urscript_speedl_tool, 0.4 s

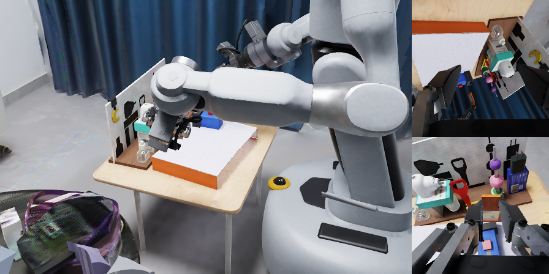R -4 556 1281, -76 56 32, 49 16 86, 21. L -110 543 932, -18 71 68, -93 -36 13, 72. Camera 756, -1 51 86, 100 1 0

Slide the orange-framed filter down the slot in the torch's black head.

speedl(in_tool([-0.001, -0.053, 0.038, 0.13, 0.14, -0.51]), a=5) # right
rq_move(227) # right
speedl(in_tool([0.000, 0.000, 0.000, 0.00, 0.00, 0.00]), a=5) # left
rq_move(66) # left
